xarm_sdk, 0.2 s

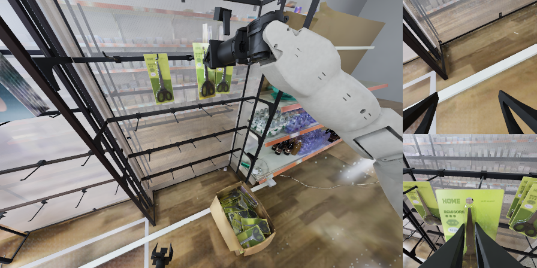R 639 -50 1237, 88 42 -21, 43 -90 -1, 15. L 397 294 147, 93 -2 -37, -14 -95 -28, 89. Base. Head -9 35. Camera 158 51 1257, 80 -13 -58, -17 -99 -1
right.set_servo_cartesian([638.6, -49.7, 1237.0, -176.1, -77.6, 21.4])
right.set_gripper_position(145)
left.set_servo_cartesian([396.9, 293.6, 146.9, -142.7, -62.2, -42.2])
left.set_gripper_position(844)
base.move(0.0, 0.0, 0.0)
head.move(-8.9, 35.3)

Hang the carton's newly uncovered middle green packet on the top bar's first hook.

right.set_servo_cartesian([637.8, -49.4, 1238.1, -175.7, -77.6, 21.4])
right.set_gripper_position(0)
left.set_gripper_position(843)
base.move(0.1, 0.2, 0.0)
